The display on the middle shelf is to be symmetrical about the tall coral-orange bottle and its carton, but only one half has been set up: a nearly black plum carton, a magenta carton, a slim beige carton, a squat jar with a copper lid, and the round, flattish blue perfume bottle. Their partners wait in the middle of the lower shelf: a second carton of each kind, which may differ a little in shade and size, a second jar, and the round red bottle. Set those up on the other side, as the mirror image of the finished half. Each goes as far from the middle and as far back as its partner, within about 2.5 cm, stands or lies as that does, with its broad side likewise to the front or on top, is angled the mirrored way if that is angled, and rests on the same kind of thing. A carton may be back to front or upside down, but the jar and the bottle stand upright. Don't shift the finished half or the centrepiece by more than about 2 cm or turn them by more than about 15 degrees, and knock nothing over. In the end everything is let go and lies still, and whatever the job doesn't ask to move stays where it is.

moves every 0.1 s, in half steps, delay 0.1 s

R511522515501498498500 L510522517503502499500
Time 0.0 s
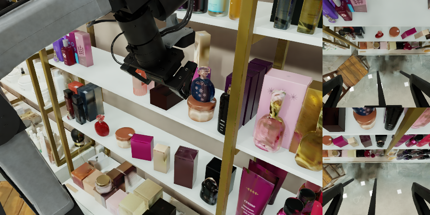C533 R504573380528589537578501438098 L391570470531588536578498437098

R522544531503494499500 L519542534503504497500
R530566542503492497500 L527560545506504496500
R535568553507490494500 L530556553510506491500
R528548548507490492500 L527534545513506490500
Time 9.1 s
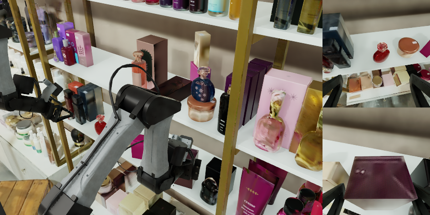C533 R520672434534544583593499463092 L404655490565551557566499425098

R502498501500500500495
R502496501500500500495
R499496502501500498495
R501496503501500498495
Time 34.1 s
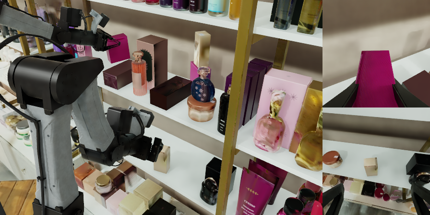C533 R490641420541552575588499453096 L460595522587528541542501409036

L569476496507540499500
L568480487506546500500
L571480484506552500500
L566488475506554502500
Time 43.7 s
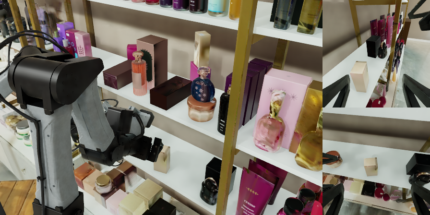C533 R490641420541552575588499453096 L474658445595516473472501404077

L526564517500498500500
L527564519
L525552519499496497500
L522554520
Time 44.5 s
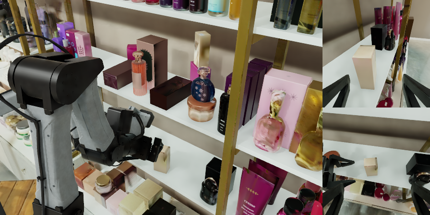C533 R490641420541552575588499453096 L482677450595514473472502404077

L508526518497492503500
L508524518497492503500
L506522517495492502500
L505522515495492502500
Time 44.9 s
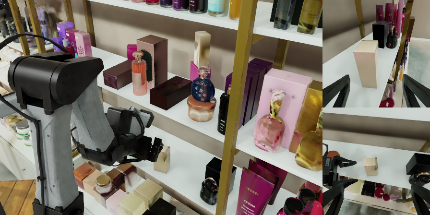C533 R490641420541552575588499453096 L484680451595514473473502404077

L505522515495492502500
L503520514496492505500
L502518516497492503500
L501512513497492503500
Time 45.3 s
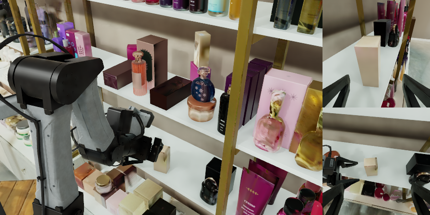C533 R490641420541552575588499453096 L485682452596514474473501404077

L499510513497492503500
L496508509496492505500
L496504509497494503500
L496504509497494503500
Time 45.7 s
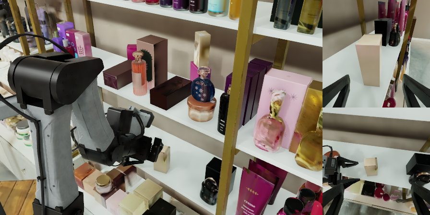C533 R490641420541552575588499453096 L485683453596514474474501403077

L496504509497494503500
L496504509497494503500
L497504507
L496502505
L497502503
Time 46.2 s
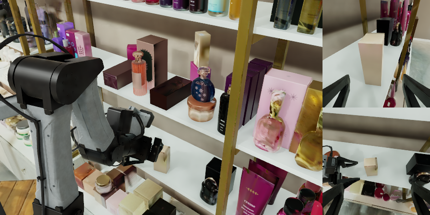C533 R490641420541552575588499453096 L485684454596514477476499403077

hold
hold
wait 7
L517500500501508498500
L532502500500518496500
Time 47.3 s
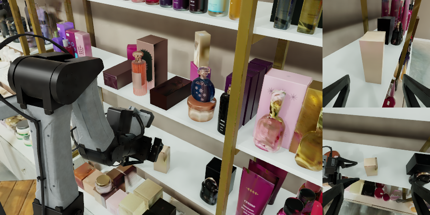C533 R490641420541552575588499453096 L485684454596515477477499403077

L545506497499522493500
L544518488497524497500
L536532476495522502500
L532536470494520504500
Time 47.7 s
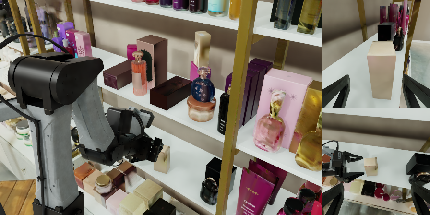C533 R490641420541552575588499453096 L493683456595509469469503405077

L527530472494516504500
L524524467494514504500
L522520466494512504500
L519518469494510504500
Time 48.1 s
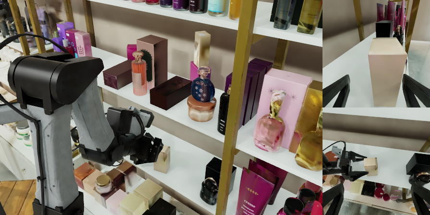C533 R490641420541552575588499453096 L497685455593509465465502406077

L518516473497508503500
L515516474497506503500
L516516476497506503500
L516516476497506503500
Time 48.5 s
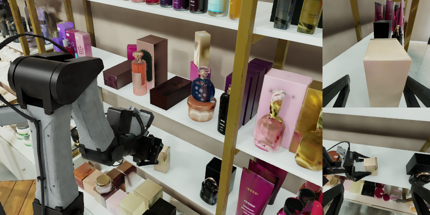C533 R490641420541552575588499453096 L500686454593509463463501407077

L510514480
L505514483
L502512484
L502510486
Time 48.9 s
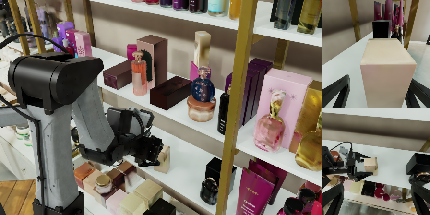C533 R490641420541552575588499453096 L501686453592509462462500407077

L502510486
L502508484
L502508486
L500506489
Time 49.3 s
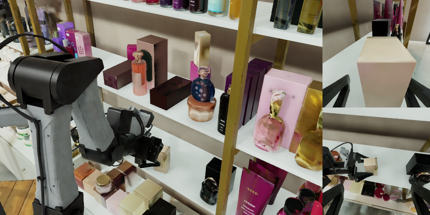C533 R490641420541552575588499453096 L501687452592509462462499408077

L502502496
hold
hold
hold
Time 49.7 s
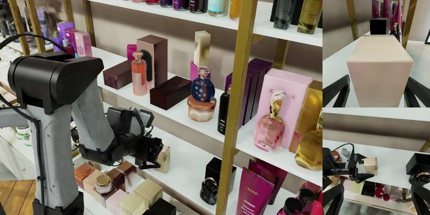C533 R490641420541552575588499453096 L502688451592510461461499408077

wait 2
L499500502500498500495
L499500502500498500495
L499500502500498500490
L499500502500498500490
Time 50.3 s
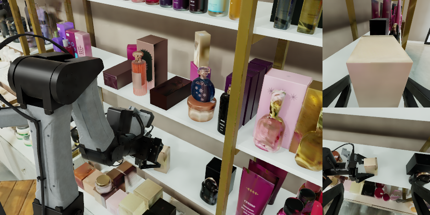C533 R490641420541552575588499453096 L502688451592510461461499408071

L499500502500498500490
L499500502501498498490
L500500500501498498490
L499500502501498498490
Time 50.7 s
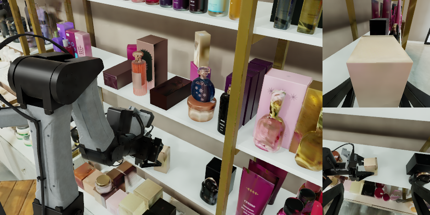C533 R490641420541552575588499453096 L502687451592509461461499408054

L497502501500500500490
L498502499500500500490
L498504499500500500490
L499502497500500500490
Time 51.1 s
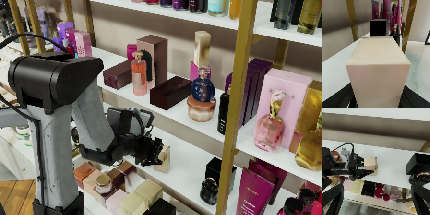C533 R490641420541552575588499453096 L502687451592509461461499408039

L500502500500500500490
L500502500499500502490
L500502500499500502495
L500502500499500502495
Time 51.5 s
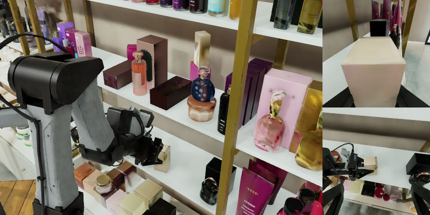C533 R490641420541552575588499453096 L502687451592509461461500408037

L497480501503500499495
L496458500504500495505
L478440495
L467420491503504497500
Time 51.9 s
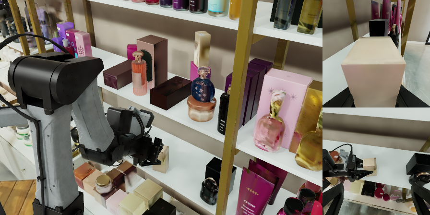C533 R490641420541552575588499453096 L499687450592509462462499408037

L454398490505506493500
L449378492508508486500
L445354497513510479500
L444334499515510474500
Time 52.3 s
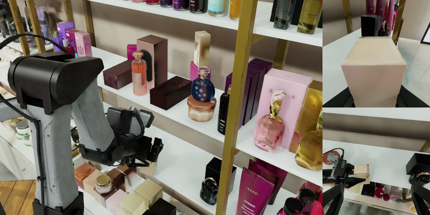C533 R490641420541552575588499453096 L486683445590516461462490408037

L472352504518510473500
L471346501518510471500
L460344497518510473500
L443328492513510477500
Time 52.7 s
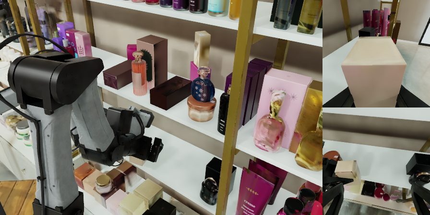C533 R490641420541552575588499453096 L477668443590514460460491409037

L469350502515510474500
L474342507516508472500
L471342503514508476500
L456330497509508482500
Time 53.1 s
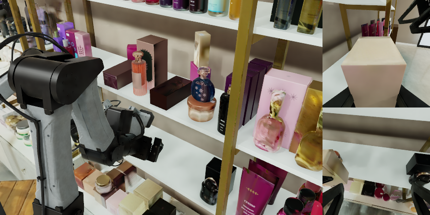C533 R490641420541552575588499453096 L469651443590511459459494409037

L477356504510506480500
L481354510508504481500
L475362509503504488500
L466346510500502489500
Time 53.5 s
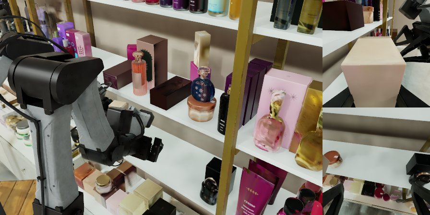C533 R490641420541552575588499453096 L465633444591507459459498409037

L469322518503500486500
L471320523503496486500
L469334524499494491500
L470354536496492494500
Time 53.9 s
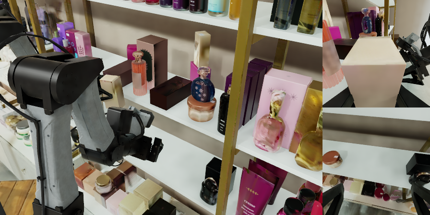C533 R490641420541552575588499453096 L461610448592501462462503408037

L475368546495488496500
L488394562495486496500
L497406572498482495500
L499430551502488494500
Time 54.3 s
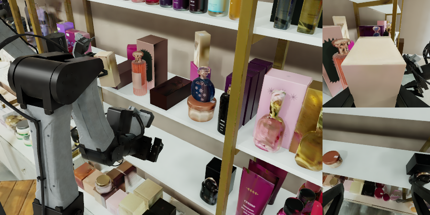C533 R490641420541552575588499453096 L458594457595499470470500405037

L504442554504488495500
L508446559506488496500
L517444576507484494500
L519454586506484496500
